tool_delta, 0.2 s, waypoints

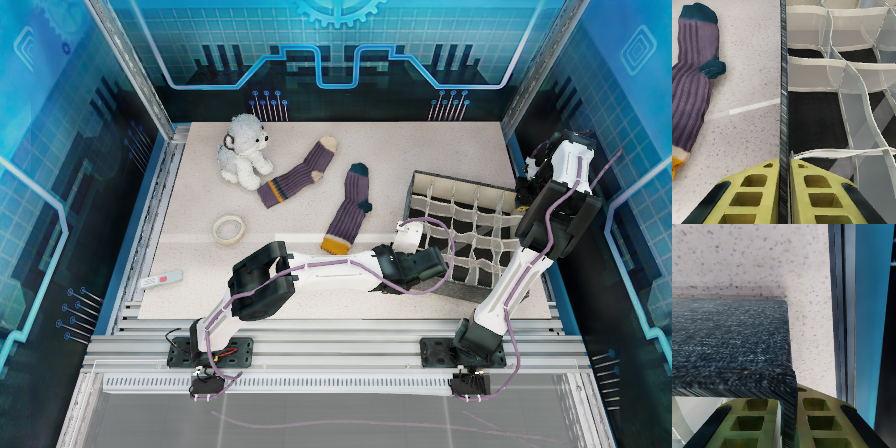R 517 864 545, -3 100 -4, 97 2 -23, 4. L 165 842 409, 19 66 73, 96 1 -27, 5. Camera 956, 0 87 50, 100 0 0

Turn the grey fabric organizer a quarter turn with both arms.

R524486521497502483496 L470506492512502498495
